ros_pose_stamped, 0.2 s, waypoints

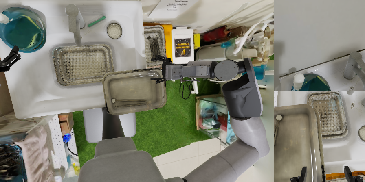R 382 -179 178, 2 63 -78, 100 -4 0, 70. L 469 314 233, 79 -23 -57, -29 -96 -1, 70. Camera 397 20 738, -17 -21 -96, -4 -97 22
right_pose: {position: {x: 0.3819, y: -0.1790, z: 0.1782}, orientation: {x: -0.679, y: -0.655, z: -0.239, w: 0.229}}
right_gripper: {position: 0.0704}
left_pose: {position: {x: 0.4691, y: 0.3139, z: 0.2334}, orientation: {x: 0.877, y: -0.131, z: 0.457, w: 0.063}}
left_gripper: {position: 0.0704}

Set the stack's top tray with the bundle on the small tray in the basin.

right_pose: {position: {x: 0.3850, y: -0.1926, z: 0.1762}, orientation: {x: -0.684, y: -0.655, z: -0.234, w: 0.222}}
